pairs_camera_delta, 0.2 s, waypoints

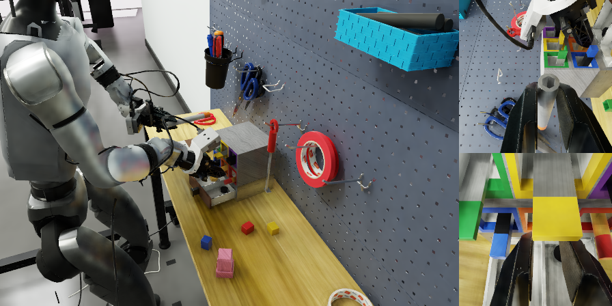R -24 46 922, 70 27 66, 49 48 -73, 21. L -149 -79 955, 83 31 -47, -1 85 53, 15. Camera 605, 0 -84 -55

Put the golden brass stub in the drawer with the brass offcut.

R: position x=-5 y=-2 z=-4 rotation rx=+0.1 ry=+0.3 rz=-0.5 grip=-21 | L: position x=+0 y=+0 z=+0 rotation rx=+0.0 ry=-0.1 rz=+0.0 grip=-15
